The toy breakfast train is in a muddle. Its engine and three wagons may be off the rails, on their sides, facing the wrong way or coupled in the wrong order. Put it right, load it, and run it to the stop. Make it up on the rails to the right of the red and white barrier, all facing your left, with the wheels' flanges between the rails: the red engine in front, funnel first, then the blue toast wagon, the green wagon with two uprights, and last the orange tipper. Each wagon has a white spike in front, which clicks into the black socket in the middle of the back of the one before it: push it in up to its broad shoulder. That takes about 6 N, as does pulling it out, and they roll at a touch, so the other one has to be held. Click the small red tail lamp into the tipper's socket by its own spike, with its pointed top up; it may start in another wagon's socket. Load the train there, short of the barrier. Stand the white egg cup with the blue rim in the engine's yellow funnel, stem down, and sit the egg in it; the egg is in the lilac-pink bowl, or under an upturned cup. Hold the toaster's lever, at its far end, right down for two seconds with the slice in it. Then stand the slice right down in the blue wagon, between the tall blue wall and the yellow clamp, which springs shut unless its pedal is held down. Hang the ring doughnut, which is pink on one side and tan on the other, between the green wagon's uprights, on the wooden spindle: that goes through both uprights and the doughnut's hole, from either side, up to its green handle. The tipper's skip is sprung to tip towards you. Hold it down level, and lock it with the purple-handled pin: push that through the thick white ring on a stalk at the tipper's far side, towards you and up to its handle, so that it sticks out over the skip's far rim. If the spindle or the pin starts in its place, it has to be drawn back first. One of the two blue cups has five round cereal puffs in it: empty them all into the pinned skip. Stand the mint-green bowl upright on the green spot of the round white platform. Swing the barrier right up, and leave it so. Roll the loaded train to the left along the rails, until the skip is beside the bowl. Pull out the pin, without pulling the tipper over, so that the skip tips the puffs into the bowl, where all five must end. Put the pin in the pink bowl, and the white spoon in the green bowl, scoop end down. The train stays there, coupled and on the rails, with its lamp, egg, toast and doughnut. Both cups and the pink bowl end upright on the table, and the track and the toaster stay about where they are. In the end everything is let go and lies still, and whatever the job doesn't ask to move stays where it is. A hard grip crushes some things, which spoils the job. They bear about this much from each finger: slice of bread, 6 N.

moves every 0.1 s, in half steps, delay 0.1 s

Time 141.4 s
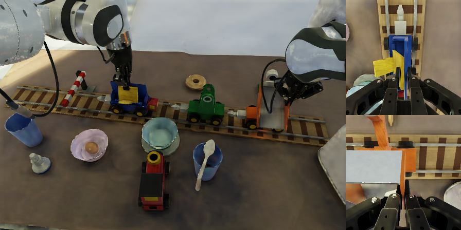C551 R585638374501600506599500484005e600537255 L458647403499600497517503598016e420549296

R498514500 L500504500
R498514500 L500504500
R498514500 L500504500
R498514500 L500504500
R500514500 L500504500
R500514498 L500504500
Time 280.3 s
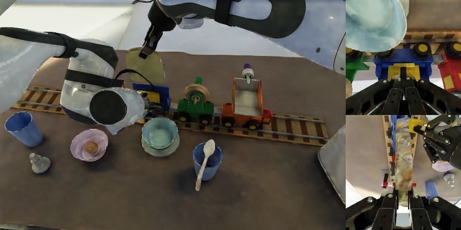C551 R477606395451587509486502401013e579560292 L476653388510574567401498517001e412540277

R485542517494508501500 L496518496
R485544515494508501500 L496520496
R483546514496506500500 L496520496
R485542511496506500500 L496516498
R487538509496506500500 L498514498
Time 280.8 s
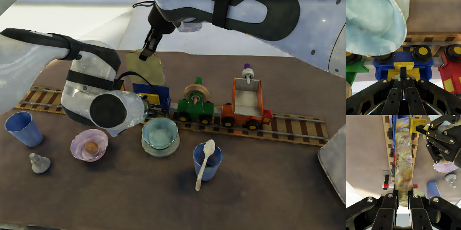C551 R477609396451587509485502401013e579561293 L476654387510573567401498517001e413540278

R489532507496506500500 L498510498
R489530507496506500500 L496512498
R489528507494506501500 L496512498
R491528507494506501500 L496512498
R491528507494506501500 L496512498
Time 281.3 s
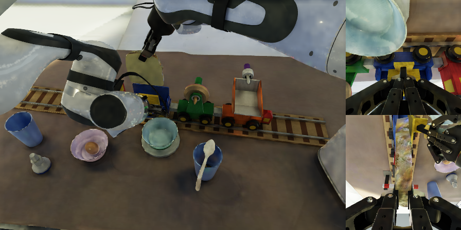C551 R477610396450586509485502401013e579561293 L476655387510573567401498517001e413540278

R491528507494506501500 L496512498
R491528507494506501500 L496510498
R491528507494506501500 L496510498
R488526505496504500500 L496510498
R488518505 L498510498
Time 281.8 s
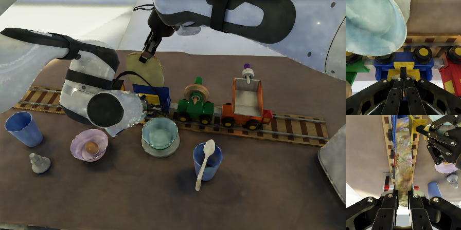C551 R477612397451587509484501401013e579562294 L476655387512574566402500517001e413540278

R490508505 L498510498
R494500505 L498510498
R498494504 L498510498
R498494504 L498510498
R498494504 L498510498
R498494504 L498510498
R498494502 L498510498
R496494502 L498510498
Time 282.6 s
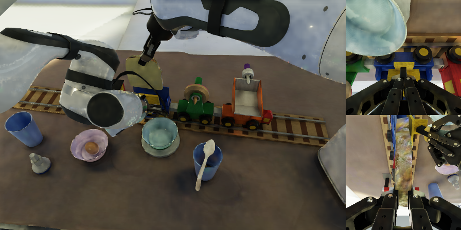C551 R476614397451587508483500401013e578563294 L476655387512574566402500517001e413540278

R496498502 L498510498
R498498500 L498510498
L498510498
L498510498
R498506500 L498510498
R500512500 L498510498
R500514500 L498510498
R500520500498502498500 L498510498
R500522500 L498510498
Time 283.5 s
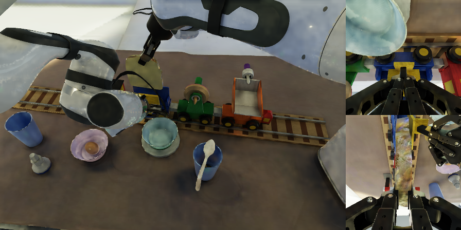C551 R476614397451587508483500401013e578563295 L476655387512574566402500517001e413540278

R500522498 L498510498
R500522500 L498510498
R500522502 L498510498
R502522502 L498510498
R502522502 L498510498
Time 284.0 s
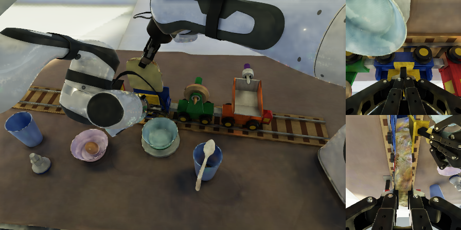C551 R476617398451587508482499402013e577564295 L476655387512574566402500517001e413540278

R502522504 L498510498
R502520504 L498510498
R502520504 L498510498
R502522502 L498510498
R502522500 L498510498
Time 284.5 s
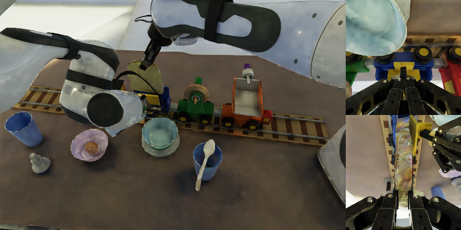C551 R476620399451587508481499402013e577565296 L476655387512574566402500517001e413540278

R502522500 L498510498
R500500500500500500500 L498510498
R500500500 L498510498
L498510498
L498510498
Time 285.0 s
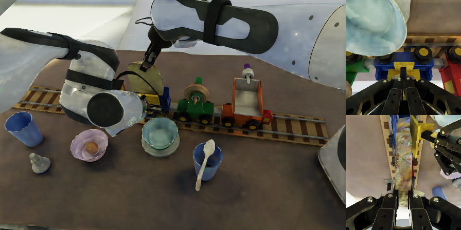C551 R476622399451587508481498402013e577565297 L476655387512574566402500517001e413540278

R500506498 L498510498
R502512498 L498510498
R502520498 L498510498
R502526498 L498510498
R502530496 L498510498
R502530496 L498510498
R501530494 L498510498
R503528494 L498510498
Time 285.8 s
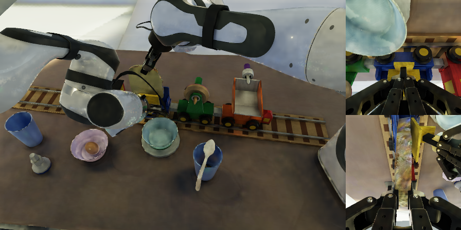C551 R476626400452587508480498402013e577566297 L476655387512574566402500517001e413540278

R503528494502496500500 L498510498
R505528494 L498510498
R505528494 L498510498
R505528494 L498510498
R503522494 L498510498
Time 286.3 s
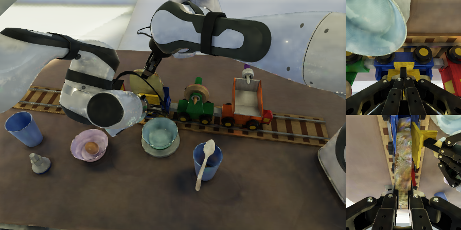C551 R476630399452587509480499402013e577566297 L476655387512574566402500517001e413540278

R503520494 L498510498
R504520496502494502500 L498510498
R504518496502494502500 L498510498
R506522495 L498510498
R505524494 L498510498
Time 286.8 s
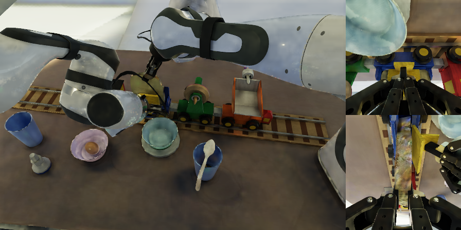C551 R476633399452587509480500402013e577566297 L476655387512574566402500517001e413540278

R505520494 L498510498
R505516494 L498510498
R505512494 L498510498
R505510494 L498510498
R505508494 L498510498
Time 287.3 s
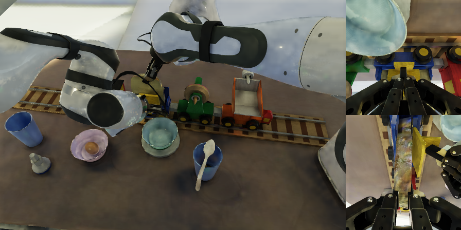C551 R476635399452587510481501402013e577566297 L476655387512574566402500517001e413540278

R503504494 L498510498
R501500494 L498510498
R501500494 L498510498
R499498494 L498510498
R499498494 L496510498
R499498494 L498510498
R499498494 L498510498
R499498494 L498510498
R502498496 L498510498
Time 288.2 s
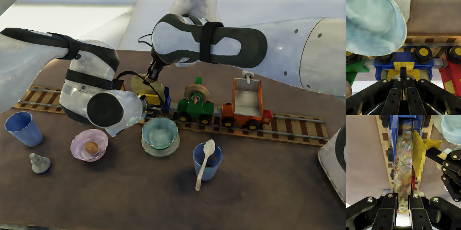C551 R477636399452587509482500402013e577566297 L476655387512574566402500517001e413540278

R502498496 L498510498
R502496496 L498510498
R500496496 L496510498
R499496494 L498510498
R499496494 L498510498
R499496494 L498510498
R500496496 L498510498
R500496496 L496510498
R500496496 L498510498
R500496496 L498510498
R500496496 L498510498
R502496496 L498510498
R502496496 L498510498
R502498498 L498510498
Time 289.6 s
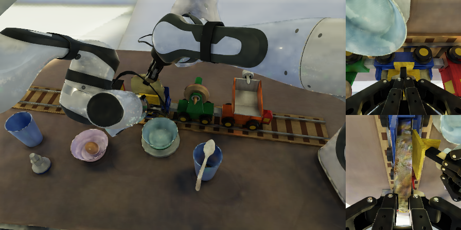C551 R476636399451587509482500402013e578566297 L476655387512574566402500517001e413540278

R502498498500500500540 L496510498
R502498498500500500540 L498510498
R502496498500500500540 L498510498
R502496498500500500529 L498510498
R502494500500500500517 L498510498
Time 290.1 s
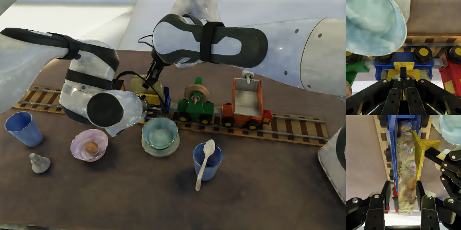C551 R476637399451587508482499402045e578566297 L476655387512574566402500517001e413540278

R502494500500500500505 L498510498
R502494500 L496510498
R502494500 L498510498
R500494498 L498510498
R500494498 L498510498
R500494498 L496510498
R502496498 L498510498
R502496500 L498510498
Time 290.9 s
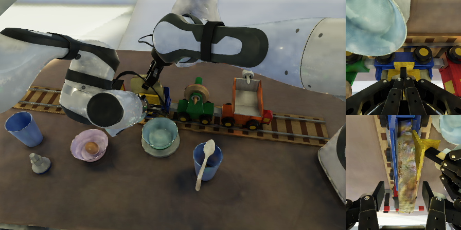C551 R476636399451587508482499402055e578566297 L476655387512574566402500517001e413540278

R512480497 L498510498
R520464496 L498510498
R537444485502496498500 L498498500
R550430472501492494500 L498488502
R560448433509476485500 L497470494
R565472398514462477500 L495452488
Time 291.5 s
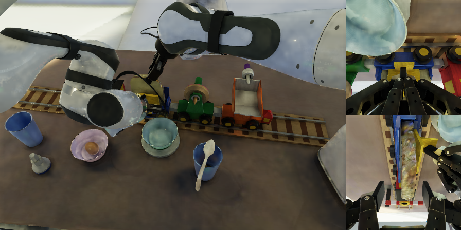C551 R480628398451587509485502401055e580561294 L476655388512574566401500517001e412540278

R571498363519446468500 L482442473496492500500
R577514345523438462500 L468432457494484501500
R584518338523434460500 L441448439488466501500
R593518341524432458500 L415464425484452501500
R597516347522430458500 L398482414480438502500
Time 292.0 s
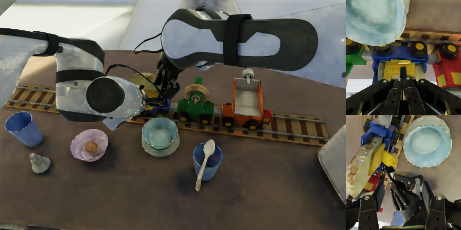C551 R489627374462592504523513404055e585548278 L473649387506577563400503506001e410539273

R598514351522430458500 L390492407478430502500
R598512355518428458500 L387496405480424504500
R594510357517428460500 L387498405482420504500
R591506366515430463500 L389500403484418505500
R586502374513432465500 L391502403488418505500
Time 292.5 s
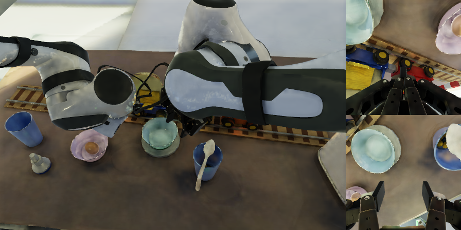C551 R502632344482598499568512428055e589539256 L452650377477583550409499460001e405537264

R577498393511440469500 L393502403491420509500
R566494408510446471500 L395504405495420510500
R554490431508458477500 L395502405497420512500
R544488446508466481500 L396502407499420514500
R532486473507478485500 L396504409504420518500
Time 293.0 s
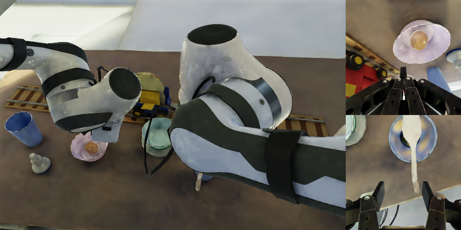C551 R513635323497600497590501457055e592536239 L432653365449581529442493419001e405537263

R521482492507486489500 L396506413506420522500
R514480505507494491500 L402512414506424524500
R509480511507496493500 L411514417506428526500
R507480511507496493500 L425514424504436524500
R507480511507498493500 L436510431504444524500
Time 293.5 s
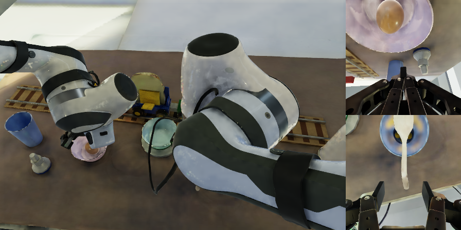C551 R515635319500600497593499463055e593536235 L411654354429570507487497401001e406537266

R507480511507498493500 L453506442502454518500
R507480511505498494500 L465502447501462516500
R507480511505498494500 L482498457497474508500
R507480511505498494500 L495496462494484505500
R505480512507498493500 L503494468494490501500
